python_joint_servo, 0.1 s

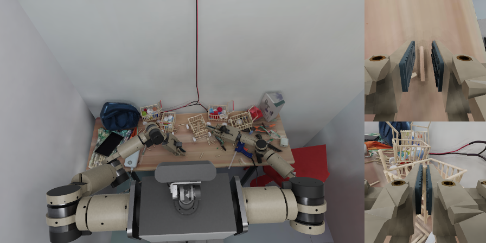R joints 124 -72 42 65 -65 27 -88, 504 -157 134, 52 82 -24, 85 -52 7, 3. L joints -125 -108 148 -67 -41 75 40, 391 -1 37, -10 -51 -85, -98 18 0, 17. Camera -147 7 1267, 52 -1 -85, -4 -100 -2
right.servo_j([2.170, -1.258, 0.736, 1.127, -1.143, 0.465, -1.529])
right.gripper.move(0.003)
left.servo_j([-2.176, -1.877, 2.586, -1.173, -0.716, 1.315, 0.698])
left.gripper.move(0.017)

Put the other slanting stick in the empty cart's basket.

right.gripper.move(0.002)
left.servo_j([-2.205, -1.921, 2.618, -1.111, -0.687, 1.334, 0.666])
left.gripper.move(0.018)
